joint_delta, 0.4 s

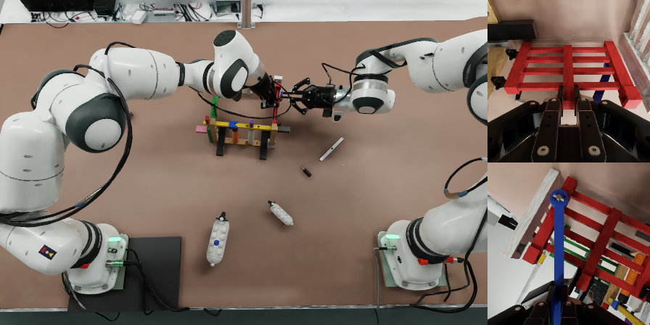R joints 2 27 21 -129 116 125 -10, 504 -125 149, 25 94 -25, -88 11 -46, 11. L joints -32 45 -20 -89 -16 149 -113, 488 -92 121, -6 -48 -87, 99 -14 1, 15. Camera -85 30 1055, 34 0 -94, -1 -100 0

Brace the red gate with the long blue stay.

R491504494482506471456489 L498502500503499498495485
